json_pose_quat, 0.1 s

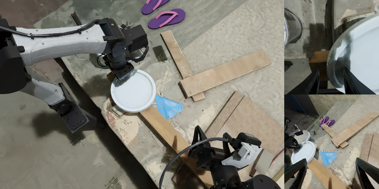R 311 -95 249, 56 68 -48, 63 -72 -29, 88. L 251 262 86, -1 -2 -100, 0 -100 2, 43. Camera 141 2 744, 18 21 -96, 78 -62 1
{"right": {"position": [0.311, -0.095, 0.249], "rotation": [0.295, -0.828, -0.231, -0.418], "gripper": 0.088}, "left": {"position": [0.251, 0.262, 0.086], "rotation": [0.008, 1.000, 0.000, -0.005], "gripper": 0.043}}

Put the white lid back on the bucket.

{"left": {"position": [0.251, 0.262, 0.082], "rotation": [0.002, 1.000, -0.003, -0.003], "gripper": 0.044}}
